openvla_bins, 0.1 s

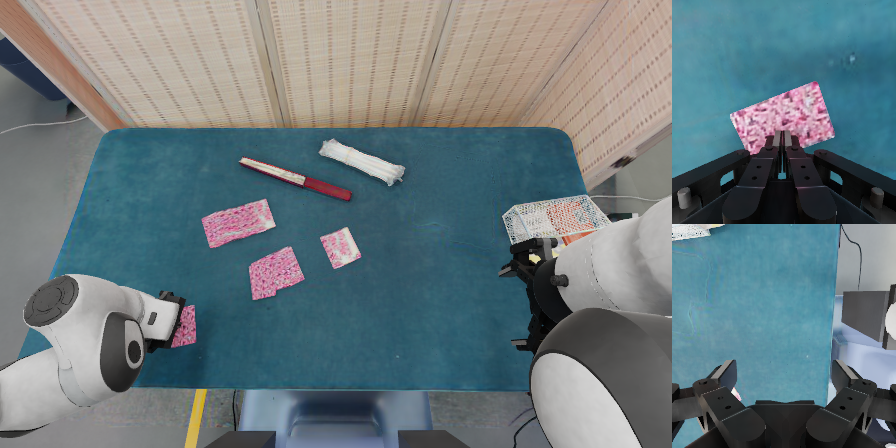R 245 115 432, 0 38 92, -1 92 -38, 85. L -371 228 714, 1 39 92, -14 91 -39, 2. Camera 763, -1 -39 -92

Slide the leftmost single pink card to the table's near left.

128 128 128 128 128 128 255 126 129 128 128 128 128 0
